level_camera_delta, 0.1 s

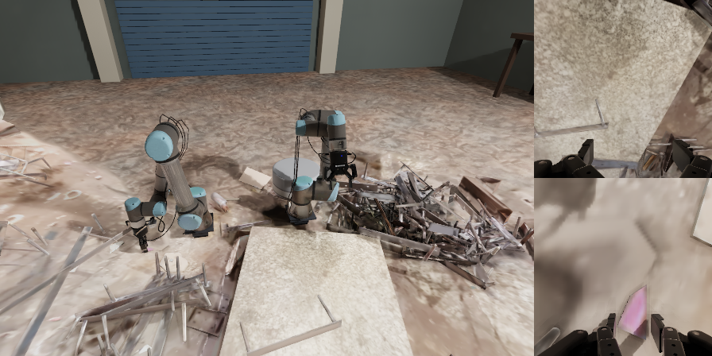R -677 1192 1183, 0 100 -1, 33 -2 -94, 43. L 324 720 1069, 8 88 -48, 99 -1 15, 88. Camera 1206, 0 53 85, 100 0 0

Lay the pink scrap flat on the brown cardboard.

R500500501500500500501 L500500500500500500501
